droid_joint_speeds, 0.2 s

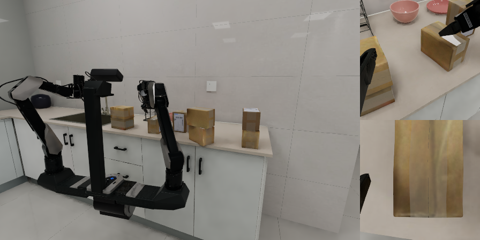R joints 41 126 -129 58 -30 34, 421 -93 149, 71 -3 -71, -4 -100 0, 106. L joints -25 69 -50 -16 -17 4, 286 155 280, 74 -67 -8, -67 -74 -1, 106. Camera -737 -523 371, 95 20 -22, 21 -98 0

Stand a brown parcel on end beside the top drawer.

[0.02, 0.01, -0.01, 0.01, -0.02, -0.01, 0.00, 0.00, 0.00, 0.00, 0.00, 0.00, 0.00, 0.00]
